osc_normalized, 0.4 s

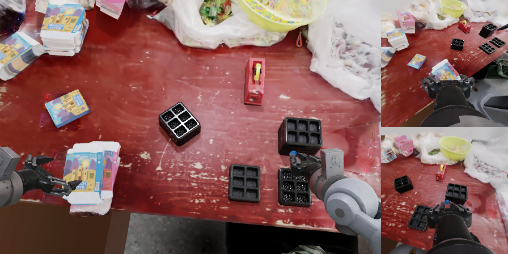R 481 -252 116, 64 14 -76, 22 -98 1, 19. L 362 351 166, 50 -28 -82, -50 -86 -1, 102. Camera 101 5 1010, 44 4 -90, 10 -100 0

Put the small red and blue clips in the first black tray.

[-0.182, 0.185, -0.134, 0.002, 0.008, -0.113, 0.86, 0.000, 0.000, 0.000, 0.000, 0.000, 0.000, -1.00]
